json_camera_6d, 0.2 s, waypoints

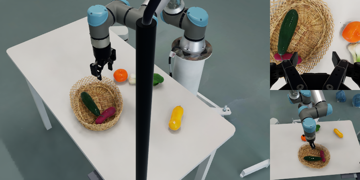R -134 -72 1239, 1 68 73, 58 -60 56, 74. Camera 1012, 0 -69 -73
{"arm": {"position": [-0.134, -0.072, 1.239], "rotation": [-0.817, -0.416, 0.398, 0.576, -0.599, 0.556], "gripper": 0.074}}

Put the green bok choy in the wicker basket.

{"arm": {"position": [-0.129, -0.073, 1.242], "rotation": [-0.827, -0.406, 0.389, 0.562, -0.605, 0.564], "gripper": 0.075}}
